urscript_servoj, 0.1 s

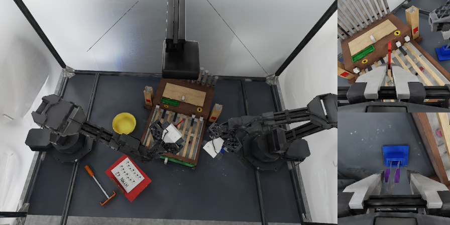R joints -3 -15 48 2 56 -48, 2 -240 101, -4 0 -100, 68 73 -3, 44. L joints -16 17 10 73 65 -92, 32 -21 189, 73 -48 -48, -65 -71 -28, 4. Camera -283 6 998, 43 0 -90, 4 -100 2
servoj([-0.0503, -0.2551, 0.8296, 0.0333, 0.9816, -0.8443]) # right
rq_move(74) # right
servoj([-0.2870, 0.2913, 0.1826, 1.2731, 1.1357, -1.6000]) # left
rq_move(238) # left

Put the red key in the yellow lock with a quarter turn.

servoj([-0.0495, -0.3545, 0.8155, 0.0344, 1.0246, -0.8427]) # right
rq_move(66) # right
rq_move(255) # left
